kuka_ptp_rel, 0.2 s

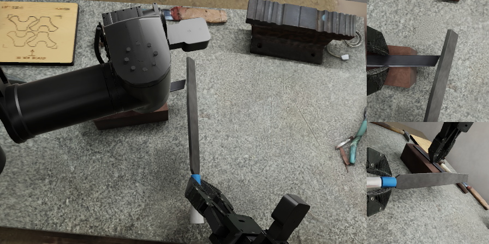R joints 39 -31 18 -139 -64 17 -19, 292 -40 74, 70 53 -47, 5 -71 -71, 19. L joints -67 19 -80 -90 -29 88 -92, 477 83 79, 1 0 -100, -95 -32 -1, 21. Camera 143 1 855, 33 -1 -94, 7 -100 3

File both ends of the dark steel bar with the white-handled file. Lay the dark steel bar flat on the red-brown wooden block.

R: PTP_REL {A1 -0.72, A2 -0.28, A3 0.16, A4 0.03, A5 -0.74, A6 0.88, A7 -0.79}
R: GRIP(0.0)
L: PTP_REL {A1 -0.03, A2 0.03, A3 -0.04, A4 -0.08, A5 -0.01, A6 0.06, A7 -0.04}
L: GRIP(0.0)
